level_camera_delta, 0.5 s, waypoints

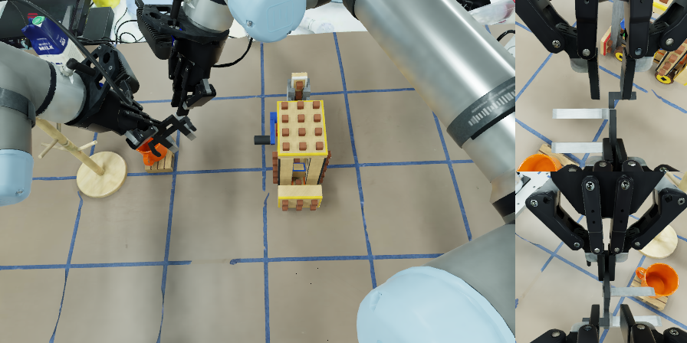R -169 497 366, -44 85 -28, -52 2 85, 22. L -216 523 335, 41 87 25, 52 0 -86, 6. Camera 802, -5 91 42, 100 5 0

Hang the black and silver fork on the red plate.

R488519491500500500501 L500500500500500500494
